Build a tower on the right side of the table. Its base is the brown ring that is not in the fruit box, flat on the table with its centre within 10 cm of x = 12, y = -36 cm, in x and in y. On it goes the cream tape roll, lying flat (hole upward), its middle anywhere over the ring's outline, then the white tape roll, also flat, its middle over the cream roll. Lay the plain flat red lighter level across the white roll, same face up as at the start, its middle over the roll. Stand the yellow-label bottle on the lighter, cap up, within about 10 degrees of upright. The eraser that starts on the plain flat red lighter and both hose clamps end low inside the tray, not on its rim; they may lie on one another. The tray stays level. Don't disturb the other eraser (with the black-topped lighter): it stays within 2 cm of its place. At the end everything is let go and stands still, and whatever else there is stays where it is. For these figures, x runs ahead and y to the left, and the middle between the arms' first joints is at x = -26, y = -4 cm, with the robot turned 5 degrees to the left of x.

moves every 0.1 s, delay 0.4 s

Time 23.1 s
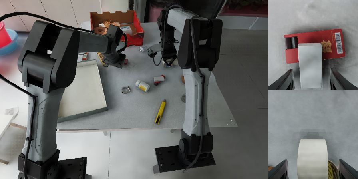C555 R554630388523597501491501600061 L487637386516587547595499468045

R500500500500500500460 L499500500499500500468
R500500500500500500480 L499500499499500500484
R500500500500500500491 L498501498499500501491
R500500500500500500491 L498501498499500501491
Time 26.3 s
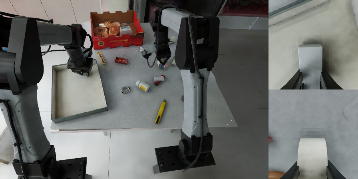C555 R547629385523597502492500600029 L447636364501599515600500495023

L501498500
L500498501
L500498501
L501498500
L501498500
R500501500 L501498500
R500503500 L500498500
R500503500 L500498500
R500502500 L500498500
R500502500500500500538 L500498500500500500526
R500501500499500500538 L499498500500499500526
R500501500499500500522 L499498501500499500517
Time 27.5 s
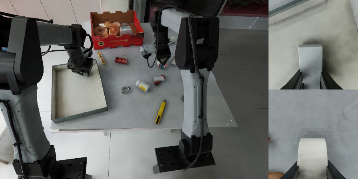C555 R547629385523597502492500600029 L447636364501599515600500495023

L498500500
L498500500
L498500500
R496485504503501502500 L498483503502500501500
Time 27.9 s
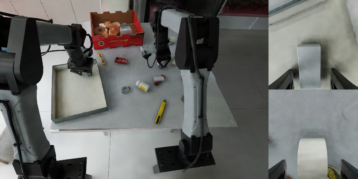C555 R547630385523597502492500600066 L448636364502599516600498494047

R493470506505503503500 L498467505504500501500
R493471501511513511500 L499453506505500501500
R494478496516523519500 L499444510507500500500
R496486487519532527507 L499452508506500501500
R500493482518537532507 L499463505503500501500
R502499481517540534507 L499478502500500501500
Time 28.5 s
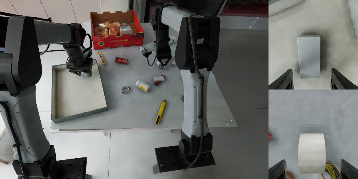C555 R546626386523597504494498600066 L448633362502599513600498494047

R500502480517541536500 L499485503
R498504480517540538500 L499490505
R499505480516540539500 L499492505
R500505480516540539500 L499492506
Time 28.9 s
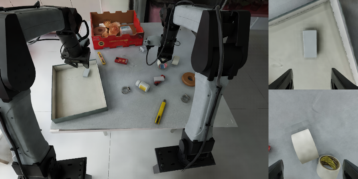C555 R546619385504596527525472593074 L448619362502599515600498494047

R501507479515539539500 L499492506
R502509479513536537500 L499492506
R505512481511534535500 L499492506
R505518486507529530500 L499493505
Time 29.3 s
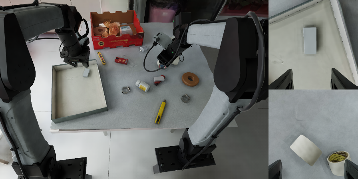C555 R547618382489582556568465565076 L448618361502599514600498494047

R506524489503525525500 L499496503
R505522494501519518500 L500498501
R505521497500515513500
R503522496497510508500
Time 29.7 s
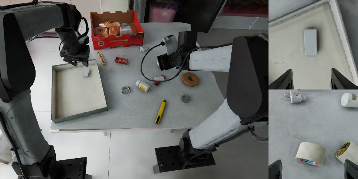C555 R547618378487561578594481530076 L448617362502599516600499494047

R502522494495506505500
R502519494495504503500
R501517494496502501500
R500517494496502501500
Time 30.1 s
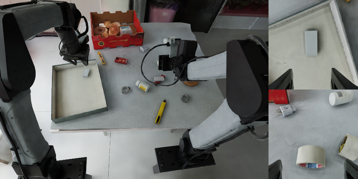C555 R548619378492552585599497512076 L447616363502599516600499494047

R500518494495501500500
R500515495496501500500
R501508497
R500504498
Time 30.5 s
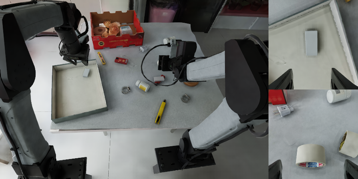C555 R549620378493553585600500508076 L447616363502599516600499494047

hold
hold
hold
R498507507
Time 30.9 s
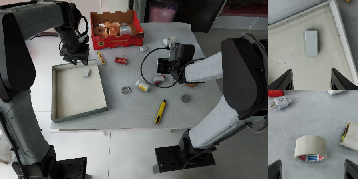C555 R549624376494556583600500507076 L447616363502599516600499494047

R496514513
R495520516
R496515520502500500500
R497505523504501501500
R498501523504501501500
R498497519504500501500
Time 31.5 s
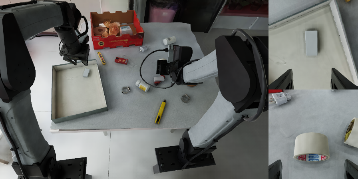C555 R548629377494557582600500507076 L447616363502599516600499494047

R499494517504500500500
R499491513503500500500
R499489512503500500500
R499489512503500500500
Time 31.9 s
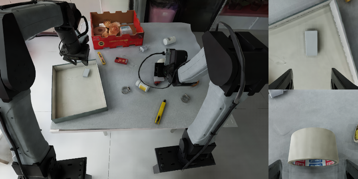C555 R547635381494558582600501507076 L447616363502599516600499494047

R499490511503500500500
R499490511503500500500
R499493507
R500497503
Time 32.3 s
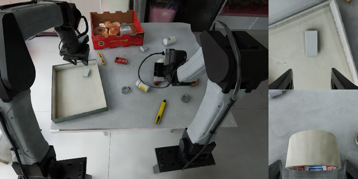C555 R547636382494557582600501507076 L447616363502599516600499494047

hold
hold
hold
R500500501500500500467
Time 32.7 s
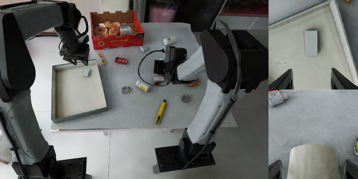C555 R547634384494555583600501507076 L447616363502599516600499494047

R500500500500500500467
R500500500500500500484
R500500500500500500491
R500500500500500500491
R500500500500500500491
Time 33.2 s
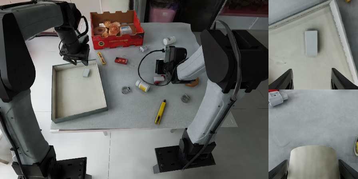C555 R547634385494555583600501507056 L447616363502599516600499494047

R501485500500502502490 L507500498499503500500
R501469500500503504490 L514501495499505500500
R510461496496513514490 L525501491498511501500
R518454495494523523490 L535501487498517501500
R525455495493533531490 L543503482497525502510
R532460495492539536490 L546506478495531503510
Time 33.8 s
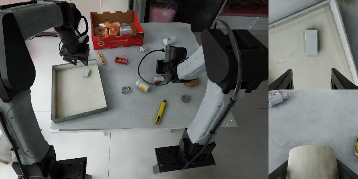C555 R547634384494558582600501506053 L448616362502599516600499494047

R534469493490542538490 L547509474493535504511
R531474492489543540490 L547511474493538505506
R526479493488542540490 L546511476494539504506
R523483494488542541490 L545512478494540504500
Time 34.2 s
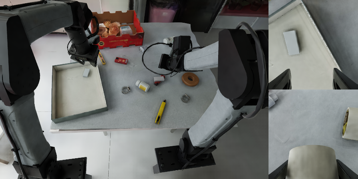C555 R551627379498570571597519484053 L459614360503599516597500476054

R522485494488542541490 L545513480494539504500
R521490493486541541490 L545515483494539504500
R520494491484541541490 L543522484494535505500
R519493492485541541490 L540527483493532505500
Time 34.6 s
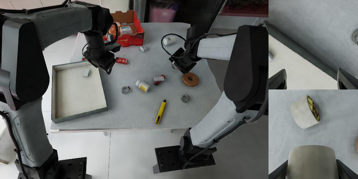C555 R561623373501584555568540438053 L475614352505599510581502441064

R520494492486540541490 L532532485493526505500
R521495491486540541490 L526534488494522504500
R520500491486537538490 L515537492495516504500
R518503492487534535490 L507538495495511503500
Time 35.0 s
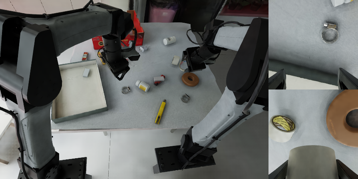C555 R570620368489591539517540410053 L490614347505600507553503415065

R509512496490528530490 L502537496495507503500
R502519497491524526490 L498539492494504504500
R497519500495516519490 L496536491493503505500
R497517501499509512490 L496532490493502505500
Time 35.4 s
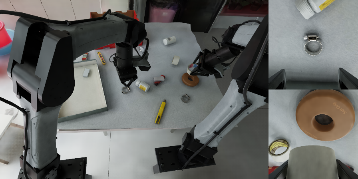C555 R578621364470590530465519408053 L499619344504600504534502406065

R496511499500505508490 L496529490494502504500
R495508495499503507490 L497527490494501504500
R496506494499503506490 L496526490494501504500
R496506494499502505490 L497525491494501504500
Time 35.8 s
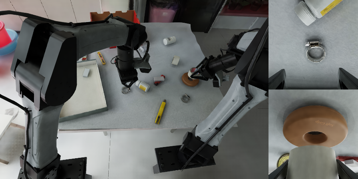C555 R581626364458586531444502417053 L499622345504600504531503405065

R497506494499502505490 L497522492495501503500
R497505494499502505490 L499515495497501502500
R498504496500501504490 L500505498
R498502498
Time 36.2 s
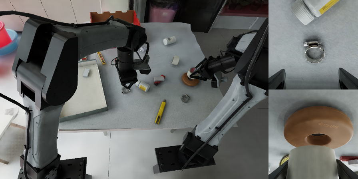C555 R581627365457585532442501418053 L499624344503600503530502405065

R498501499
hold
hold
hold
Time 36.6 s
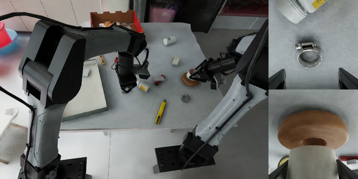C555 R580628363455583532441499419053 L498629342501600499530499405065

hold
R501502500 L499508502
R500504500 L498516504
R500505500 L496522502
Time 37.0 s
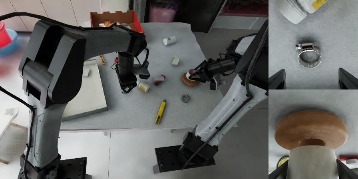C555 R580629363454583532441498419053 L498629342501600499530499404065

R499506499 L494523500
R499506500 L495517499
R499505500 L496511500
R500503500 L497506500
L497504500
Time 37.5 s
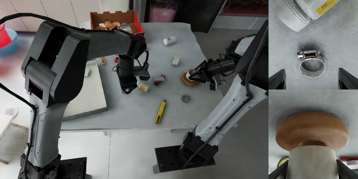C555 R580629364454583533441499419053 L499633343502600501529500404065

L496503500
L496502501
L497502500
L497502500
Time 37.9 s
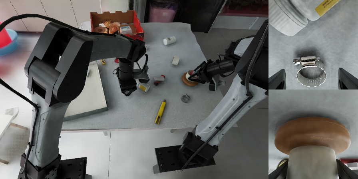C555 R580631364454583533441499419053 L499636343501600500528500404065

L498501500
L498501501
L498500501
L498500501
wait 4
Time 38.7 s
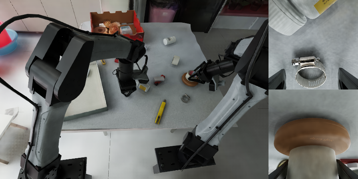C555 R580631363454583532441499419053 L499637343501600499529499404065

R500500500500500499538 L500499500500499500460
R500500500500500499538 L500499500500499500460
R500500500500500499521 L500499500500499500480
L500499500500500500491
L500499500500500500491
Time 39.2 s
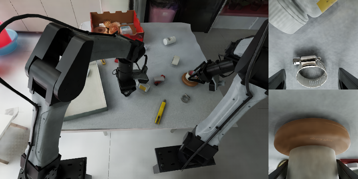C555 R580631363454583532441499419061 L498637343501600499529499404055

L500499500500500500491
R505486499501500498500 L502481504502499499490
R511472499503500497500 L503463507504498498490
R515459504504498495500 L488449506504491497490
R521446513507496492500 L475439508506483496490
R512449534510490487495 L453441502507473496490
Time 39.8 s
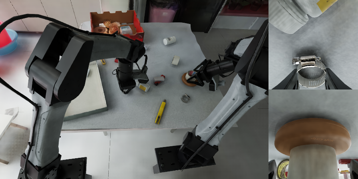C555 R580631364454583533441499419090 L498637343501600499529499404034

R500458549510486485495 L441448498508467496490
R486472555509483485500 L432467484505464498490
R475487553505483486500 L431482475502462499490
R475500542503486488500 L443501473501467499490
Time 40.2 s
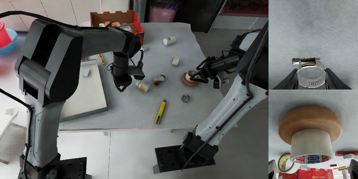C555 R582623364454584529442497419089 L491628342499600497538497408034

R478503537503489489500 L456512479503472499490
R483511525502492492500 L477525486502481499490
R486518517501494494500 L492532491500488500490
R492518511501497495500 L500527496501493500490
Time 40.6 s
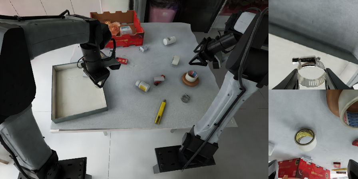C555 R577615381461587530457512411085 L467620336500600499570499428034

R495517506500498497500 L501522498500496500490
R496513501 L502513498
R497510499 L502505499
R498507499 L502501501
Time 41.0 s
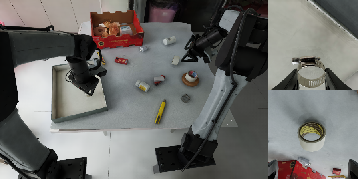C555 R570618388464589529466516407085 L458629332501600500582500443034

R498506500 L503500501
R498506500 L503500501
R498505500 L503500501
R498505500 L502500500
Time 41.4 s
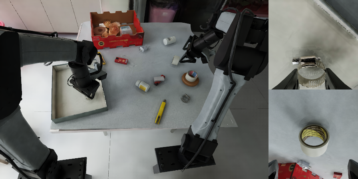C555 R570621389465589529467517407085 L458634331500600499583499445034

R499503500
hold
hold
hold
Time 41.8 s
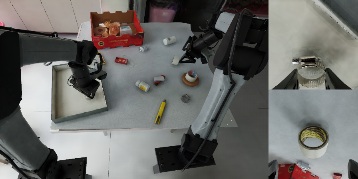C555 R569622389465589528467517407085 L458634332500600500584499445034

hold
R496510503
R492519507
R489527506499499500500
R488529505
R491523504
